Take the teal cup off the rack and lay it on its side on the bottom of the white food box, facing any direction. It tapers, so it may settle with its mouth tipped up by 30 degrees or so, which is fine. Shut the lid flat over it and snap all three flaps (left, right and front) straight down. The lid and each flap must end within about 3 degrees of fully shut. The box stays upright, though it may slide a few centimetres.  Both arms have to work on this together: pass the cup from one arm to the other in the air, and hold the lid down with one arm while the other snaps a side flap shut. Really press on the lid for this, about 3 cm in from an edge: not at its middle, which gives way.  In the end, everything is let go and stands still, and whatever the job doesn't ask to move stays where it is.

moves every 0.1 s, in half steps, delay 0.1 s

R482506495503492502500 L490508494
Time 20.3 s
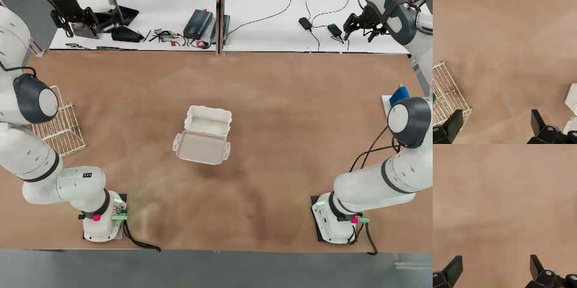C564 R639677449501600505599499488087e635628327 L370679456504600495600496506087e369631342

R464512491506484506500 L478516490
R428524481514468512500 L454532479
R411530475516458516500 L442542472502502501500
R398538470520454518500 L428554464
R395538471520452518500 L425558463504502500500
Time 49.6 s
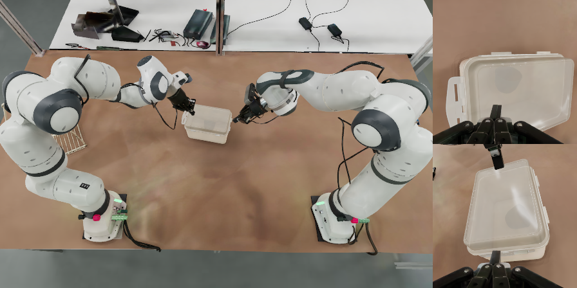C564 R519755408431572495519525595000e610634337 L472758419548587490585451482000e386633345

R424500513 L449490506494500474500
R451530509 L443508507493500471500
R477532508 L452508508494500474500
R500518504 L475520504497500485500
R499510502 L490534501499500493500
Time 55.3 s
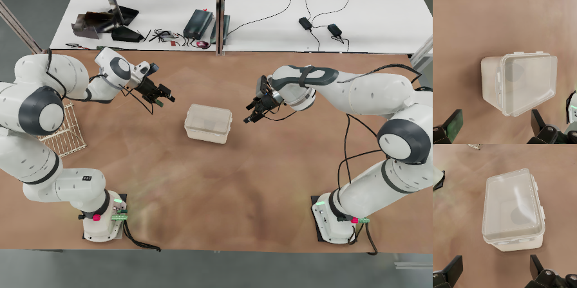C564 R532744406432573494519526595087e622628325 L446749424565574486573433484087e377629338

hold
hold
hold
hold
hold
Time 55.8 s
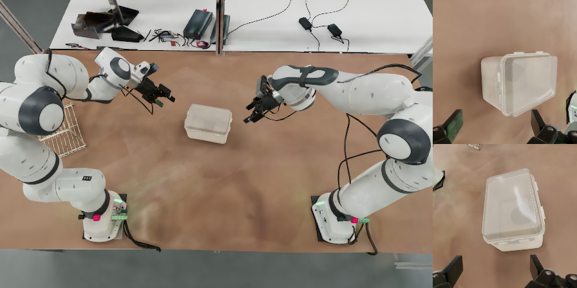C564 R532744406432573494519526595087e622628325 L446749424565574486573433484087e377629338

done
